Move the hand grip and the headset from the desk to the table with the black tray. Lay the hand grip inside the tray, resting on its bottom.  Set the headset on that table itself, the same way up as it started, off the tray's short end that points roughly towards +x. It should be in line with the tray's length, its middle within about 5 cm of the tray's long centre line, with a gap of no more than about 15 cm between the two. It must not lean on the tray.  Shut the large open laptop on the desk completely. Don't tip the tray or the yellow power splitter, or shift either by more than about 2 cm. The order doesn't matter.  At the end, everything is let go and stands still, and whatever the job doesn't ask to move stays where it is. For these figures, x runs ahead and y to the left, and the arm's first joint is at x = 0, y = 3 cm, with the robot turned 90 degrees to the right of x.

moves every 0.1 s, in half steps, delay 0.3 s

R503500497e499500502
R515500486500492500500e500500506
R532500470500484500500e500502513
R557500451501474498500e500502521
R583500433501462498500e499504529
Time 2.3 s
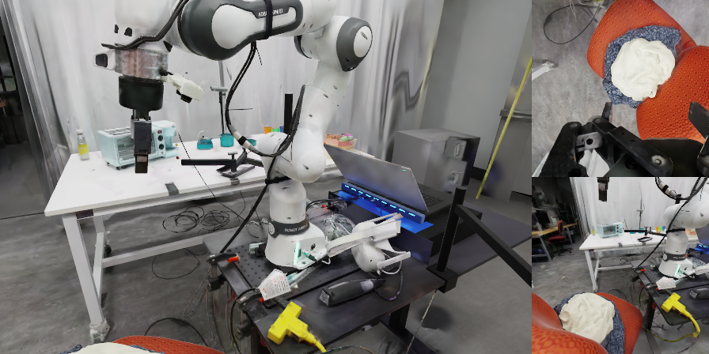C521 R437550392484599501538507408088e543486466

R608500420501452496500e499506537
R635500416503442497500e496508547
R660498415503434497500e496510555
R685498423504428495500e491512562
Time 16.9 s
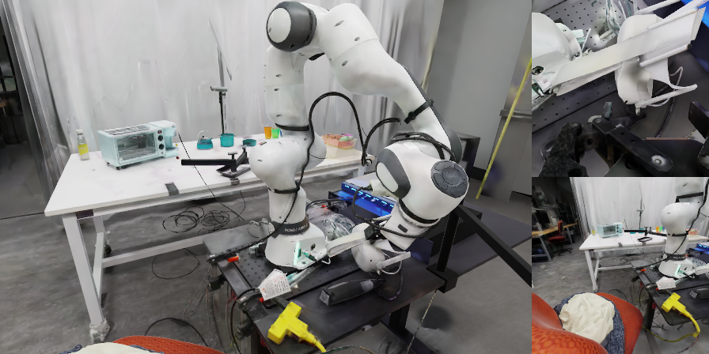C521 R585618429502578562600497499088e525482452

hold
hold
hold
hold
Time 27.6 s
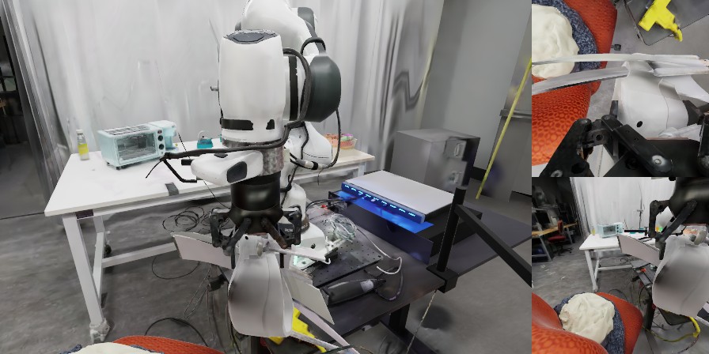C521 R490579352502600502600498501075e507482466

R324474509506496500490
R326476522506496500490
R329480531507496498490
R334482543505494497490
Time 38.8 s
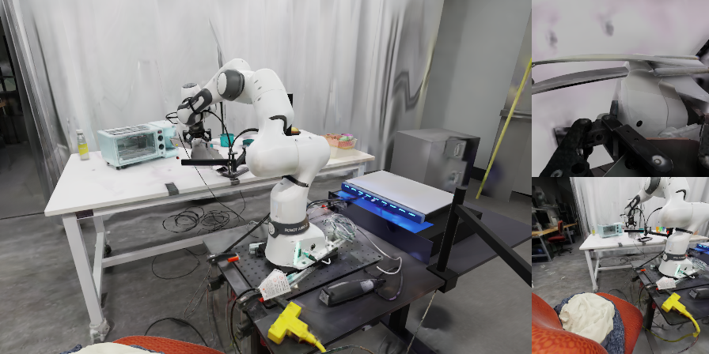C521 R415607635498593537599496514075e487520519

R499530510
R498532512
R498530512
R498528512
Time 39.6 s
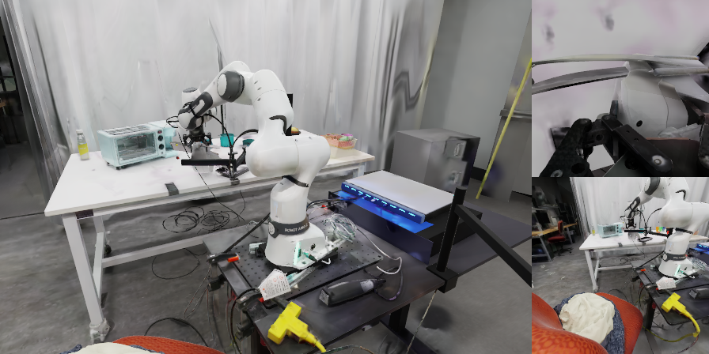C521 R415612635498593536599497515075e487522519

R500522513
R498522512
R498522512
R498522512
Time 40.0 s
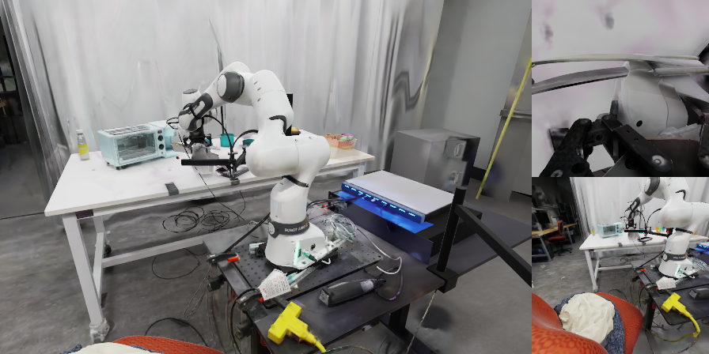C521 R415614635498593536599497515075e486522520

R498520512
R498522512
R498522512
R498522512
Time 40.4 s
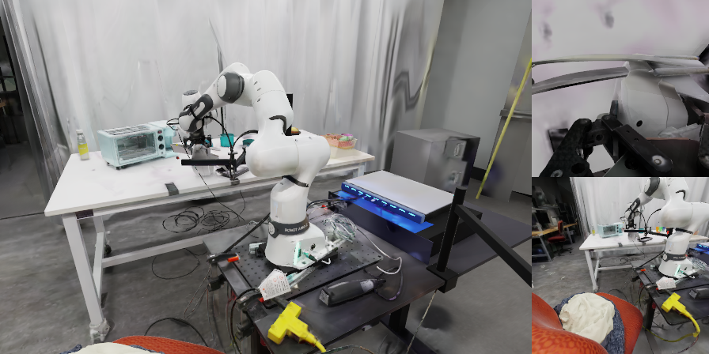C521 R415615635498593536599497515075e486523520

R498522512
R498522512
R498522512
R498520512
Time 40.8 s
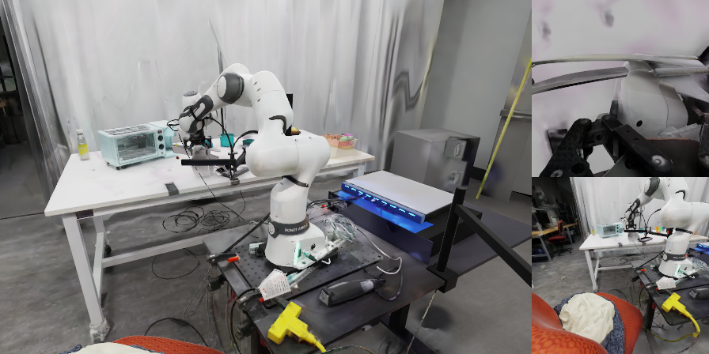C521 R415616635498593536599497515075e486523520

R498520512
R498520512
R498520512
R498520512
R499520510
R500500500
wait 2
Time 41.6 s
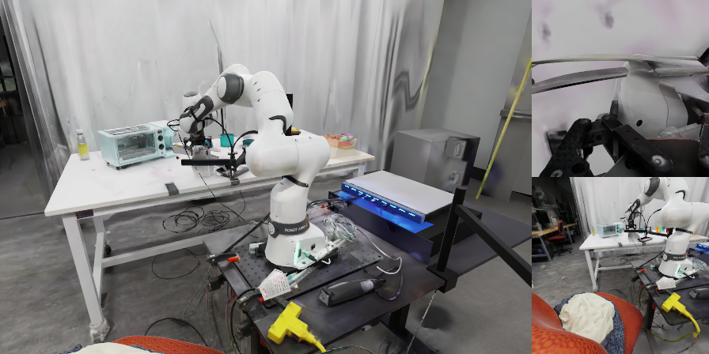C521 R415616635497593537599497515075e486523520

hold
R504504489498496499490
R505506476498494499490
R510510459498490499490
R514516441496486499490
R521522425494482498490
R525528411492480498490
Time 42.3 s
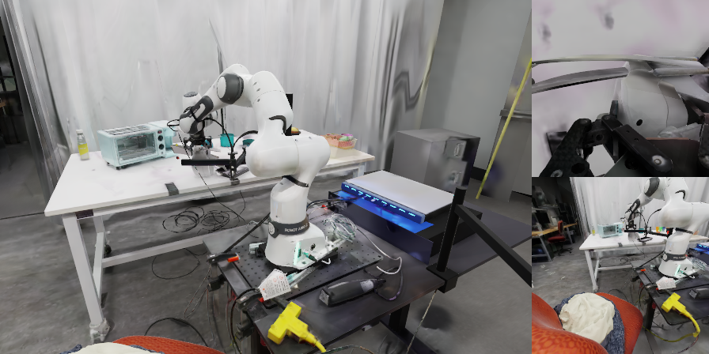C521 R415616635497592538599497515075e486522520

R529532404492478498490
R534536402492476498490
R538538405490476497490
R539540407490476497490
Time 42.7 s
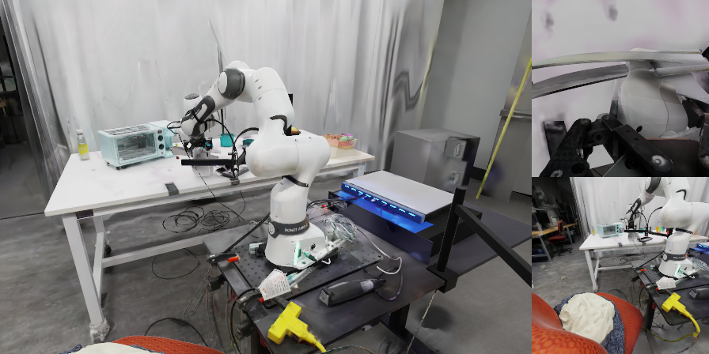C521 R416618629495592539598496521075e488518518

R541538414490478497490
R539536422492478500490
R536536430492480498490
R534536435492480498490
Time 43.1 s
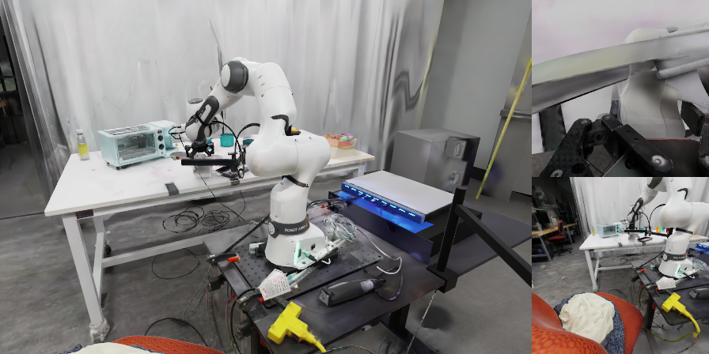C521 R419622621493593537596496529075e491513515

R533534441494482498490
R532536443492482498490
R530536449492484498490e535490502
R529536452492484498490e536494507
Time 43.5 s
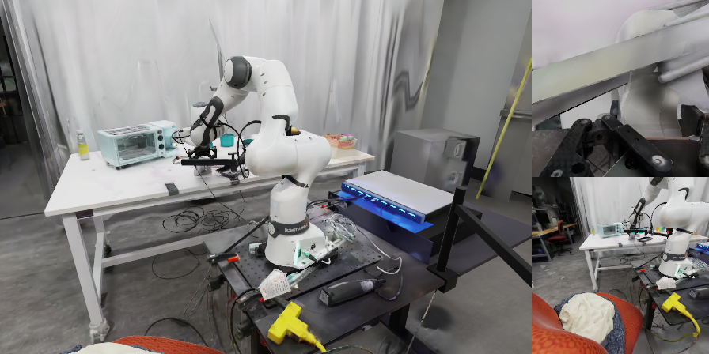C521 R423626614490593536593497536074e494510514

R526534458494486498490
R524532463494488498490
R518524470494490498490
R512516474494492498490
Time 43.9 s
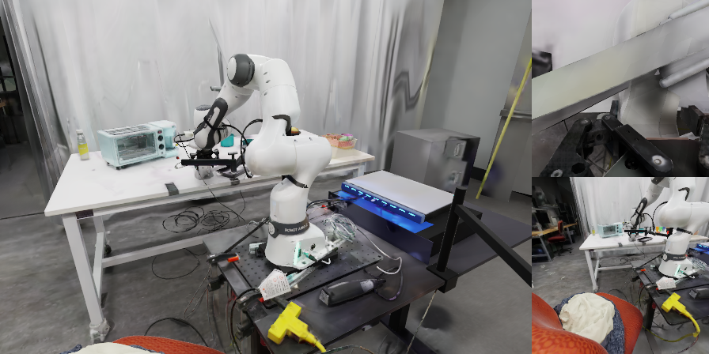C521 R426629610489593534591496541074e497509514

R508510481496492501490
R505506485496494501490
R504504487498494501490
R502504486498494501490
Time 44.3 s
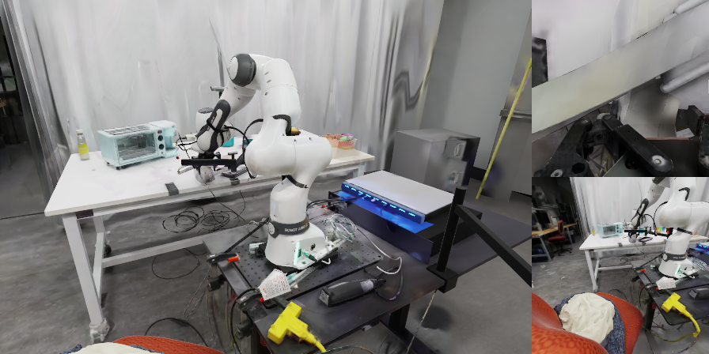C521 R428632608489594533591496542074e498509514

R502504486498494501490
R500502487
R497500491
R495498494
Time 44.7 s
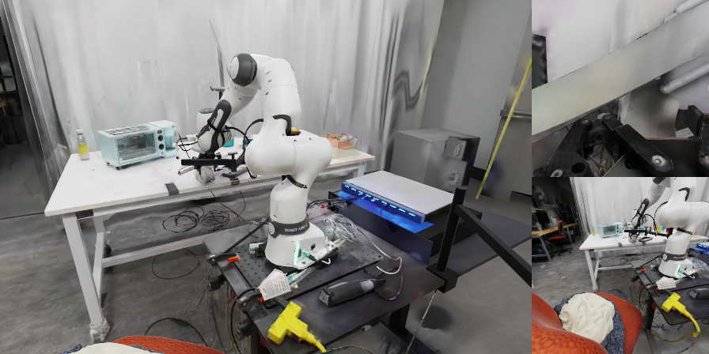C521 R429632607488594532590497544074e499508514

R495496496
R496494499
R498494501
R499494504
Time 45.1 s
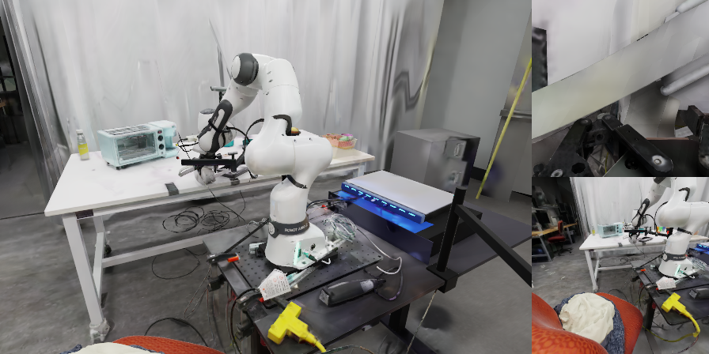C521 R429633606487594531589497545074e500508514

R499494504
R501494504
R501494504
R501494504
R501494504
R501494504
R501496502
R501496502
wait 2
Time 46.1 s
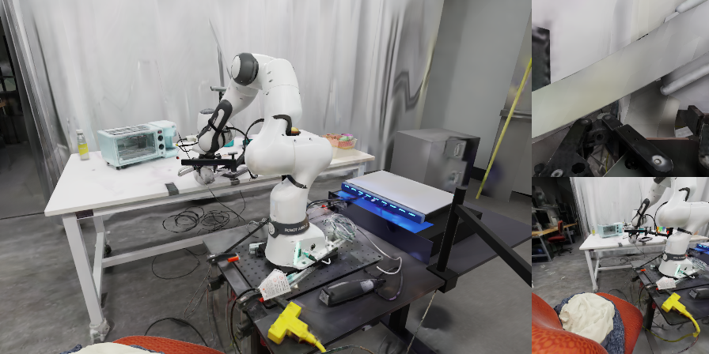C521 R428633606487594531589497545074e500508514

hold
hold
hold
R507502496497500497490
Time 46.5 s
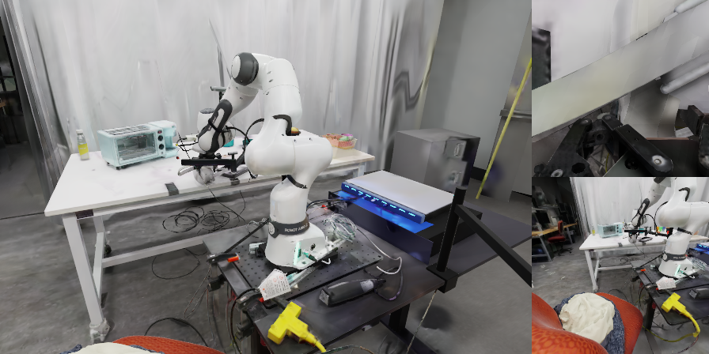C521 R428632606487594532589497545074e500508514

R511504491
R515504486493500496490
R520506481494500494490
R519506481494500494490
R518506482494502494490e516496501
R515506484494502494490e516498503
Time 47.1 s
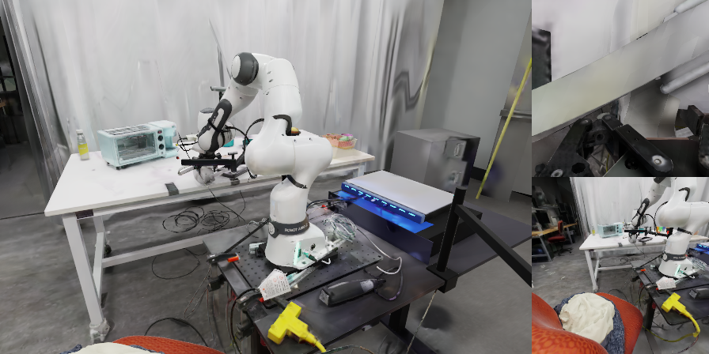C521 R428632606486594531589498545074e500508514

R515506486495502496490
R514508488
R512508487
R512508489
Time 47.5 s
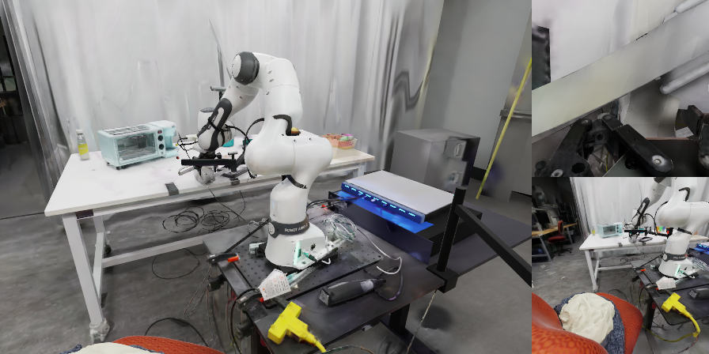C521 R429632606487595530589498545074e501508514

R509506490
R506506494
R503504497
hold
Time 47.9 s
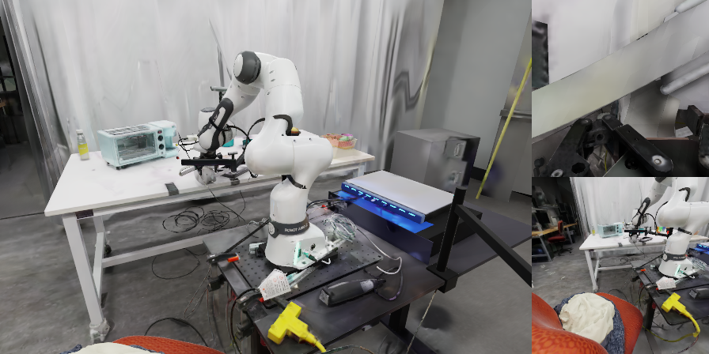C521 R430632604488595529589497546074e502507514

hold
hold
hold
R504496495500500500514
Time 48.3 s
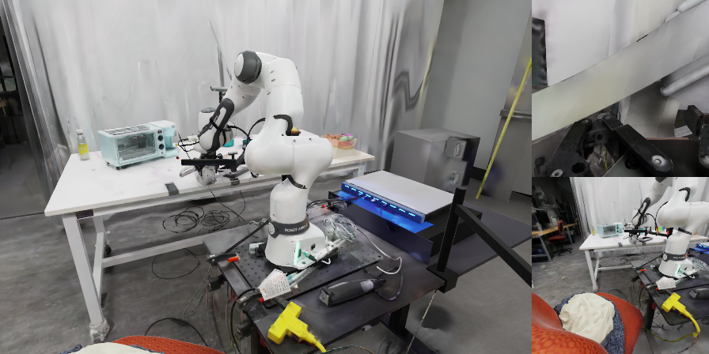C521 R431633604489595529589497545074e502507514

R506494487500500500514
R510484480500500500514
R511474478500498500509
R510456476
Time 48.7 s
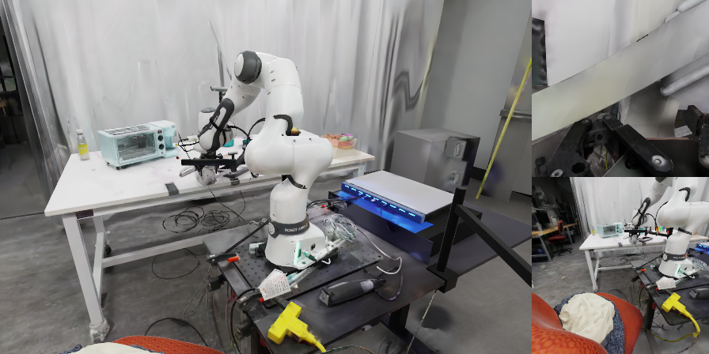C521 R431633603489595528589497545079e502507514

R508442473
R506428473
R504420472e531456455
R500396473498498501500e530452444
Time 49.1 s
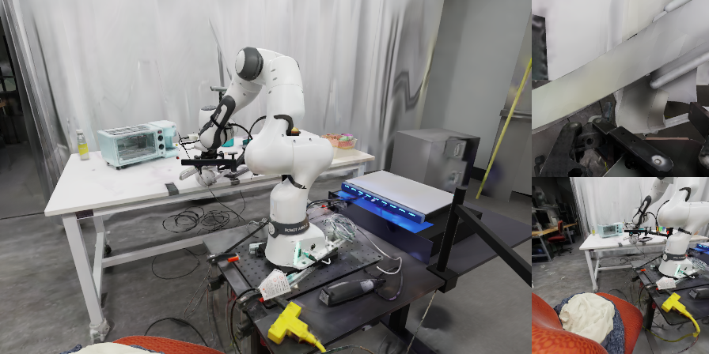C521 R433629602489595529590496544088e504504511

R494376477498500501500
R484350483499512504500
R475330486500522506500
R468332488502528507500
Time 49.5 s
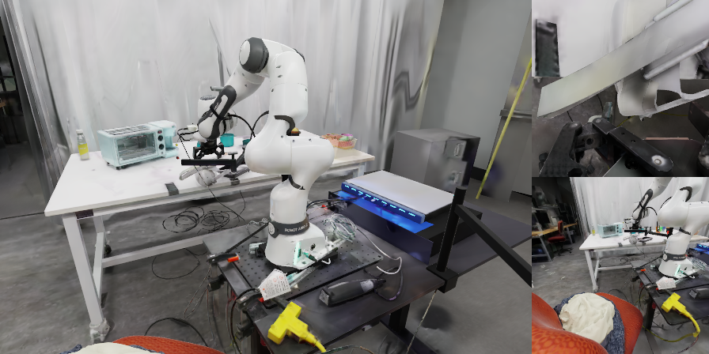C521 R433616599490595529590496543088e507498504

R464340493501532509500
R469378499501526509500
R470410501499522510500
R475450505497512510500
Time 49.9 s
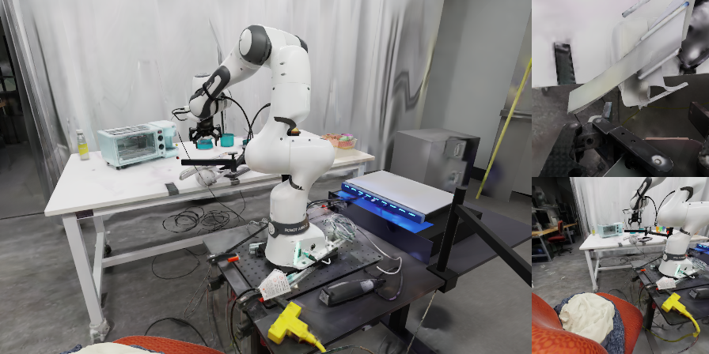C521 R431590597493594532595496530088e507490492

R475478505495506509500
R477492506496502507500
R475498505496500507500
R475498507496500507500
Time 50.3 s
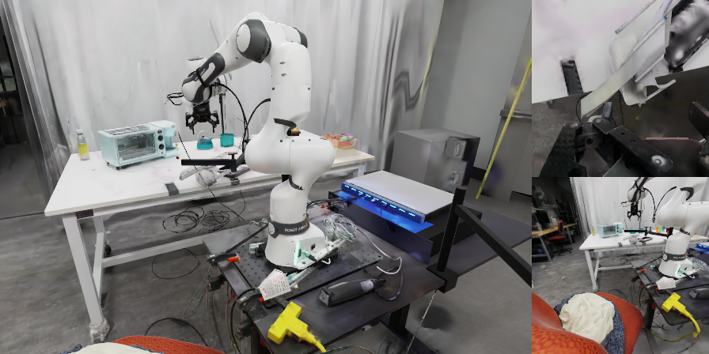C521 R430579596496594535598497521088e506487485

R475496507496498507500
R477498508496498507500
R483500507496498505500
R489504507
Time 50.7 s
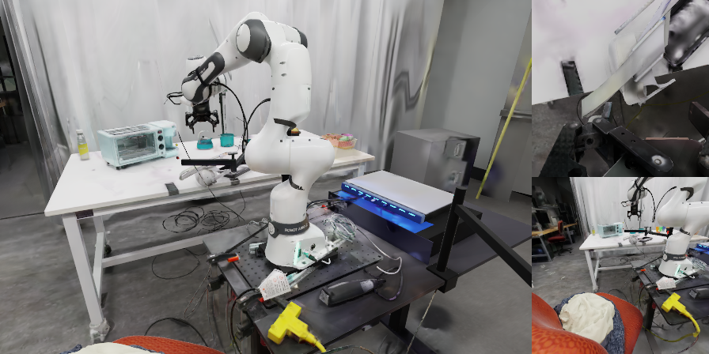C521 R429579596495594534598498520088e506487485

R496506507
R499504504
hold
hold
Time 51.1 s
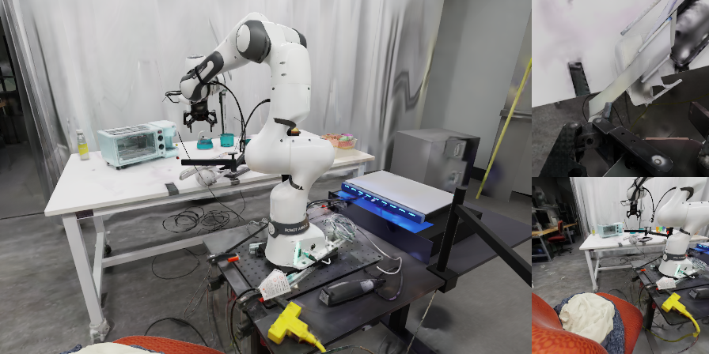C521 R427578597493594533598500520088e506488487

R502496499
R502496499
R503498497
R503498497
